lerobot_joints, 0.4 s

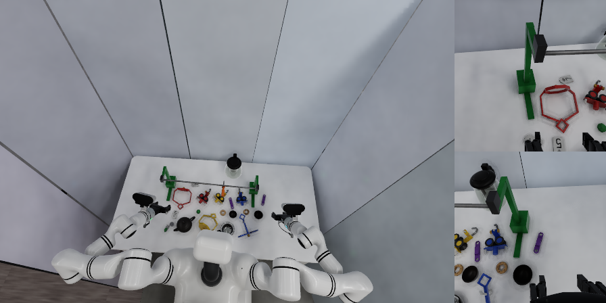R joints -6 66 -114 -119 43 44 36, 330 -311 167, 55 15 -82, 10 -99 -11, 48. L joints 4 -64 118 120 -37 -40 -37, 338 296 166, 59 -17 -79, -20 -98 7, 58. Camera -103 -35 1409, 54 1 -84, 6 -100 3
{"right_j1.pos": -5.6, "right_j2.pos": 66.3, "right_j3.pos": -113.8, "right_j4.pos": -118.6, "right_j5.pos": 43.2, "right_j6.pos": 44.1, "right_j7.pos": 35.8, "right_grip.pos": 82, "left_j1.pos": 4.2, "left_j2.pos": -64.0, "left_j3.pos": 118.2, "left_j4.pos": 120.0, "left_j5.pos": -37.3, "left_j6.pos": -40.5, "left_j7.pos": -36.7, "left_grip.pos": 100}

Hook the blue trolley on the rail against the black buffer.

{"right_j1.pos": 3.2, "right_j2.pos": 78.5, "right_j3.pos": -118.3, "right_j4.pos": -116.9, "right_j5.pos": 31.9, "right_j6.pos": 55.0, "right_j7.pos": 40.8, "right_grip.pos": 48, "left_j1.pos": 4.2, "left_j2.pos": -64.0, "left_j3.pos": 118.2, "left_j4.pos": 120.0, "left_j5.pos": -37.3, "left_j6.pos": -40.5, "left_j7.pos": -36.7, "left_grip.pos": 100}
